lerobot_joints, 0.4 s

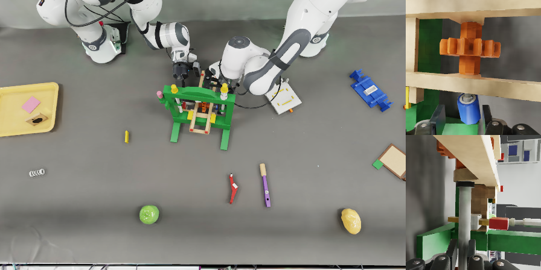R joints 55 40 23 -133 -105 90 78, 320 -104 60, 98 -1 -19, 19 -3 98, 12. L joints -9 27 -37 -131 61 160 -2, 362 79 60, 24 -17 -96, -96 8 -25, 41. Camera 827 39 1061, -32 -4 -95, 0 100 -4
{"right_j1.pos": 55.2, "right_j2.pos": 39.5, "right_j3.pos": 23.4, "right_j4.pos": -133.1, "right_j5.pos": -105.2, "right_j6.pos": 89.6, "right_j7.pos": 77.7, "right_grip.pos": 15, "left_j1.pos": -9.4, "left_j2.pos": 26.7, "left_j3.pos": -37.0, "left_j4.pos": -131.2, "left_j5.pos": 60.8, "left_j6.pos": 159.6, "left_j7.pos": -2.3, "left_grip.pos": 49}

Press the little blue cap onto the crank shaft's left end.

{"right_j1.pos": 55.2, "right_j2.pos": 39.5, "right_j3.pos": 23.1, "right_j4.pos": -132.6, "right_j5.pos": -107.9, "right_j6.pos": 90.7, "right_j7.pos": 77.3, "right_grip.pos": 0, "left_j1.pos": -10.3, "left_j2.pos": 26.0, "left_j3.pos": -29.5, "left_j4.pos": -134.2, "left_j5.pos": 75.8, "left_j6.pos": 174.7, "left_j7.pos": -15.3, "left_grip.pos": 49}
